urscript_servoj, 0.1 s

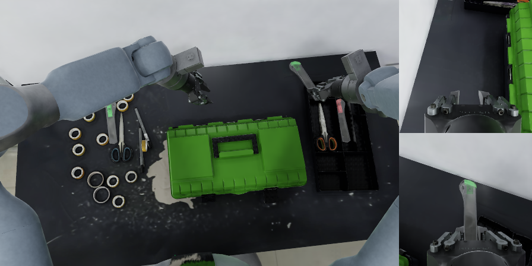R joints -114 -59 18 90 129 6 -20, 540 -404 87, 43 17 -89, 38 -93 0, 24. L joints 141 76 -84 -74 -78 25 31, 544 -89 98, 5 -47 -88, -100 -9 0, 37. Camera 145 -18 1014, 30 -3 -95, -11 -99 0
servoj([-1.9971, -1.0287, 0.3139, 1.5725, 2.2594, 0.0971, -0.3415]) # right
rq_move(196) # right
servoj([2.4527, 1.3206, -1.4652, -1.2832, -1.3589, 0.4300, 0.5454]) # left
rq_move(164) # left

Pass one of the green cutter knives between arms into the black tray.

servoj([-1.9229, -0.9798, 0.2081, 1.6742, 2.4262, 0.0520, -0.2410]) # right
rq_move(255) # right
